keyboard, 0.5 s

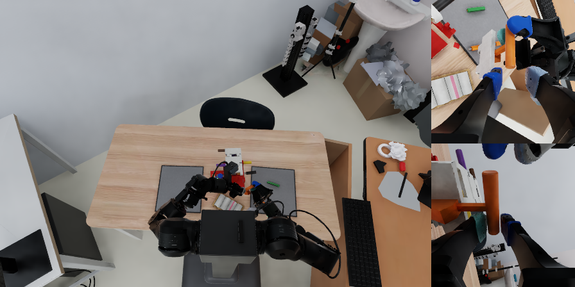R 141 1036 349, -53 -7 84, 23 -97 7, 12. L 84 1005 326, 78 62 6, 54 -63 -57, 26. Camera 1246, -2 88 47, 100 2 0

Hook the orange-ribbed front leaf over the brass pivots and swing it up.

R> a1 r2 i1 x12 L> a1 f1 w1 x1
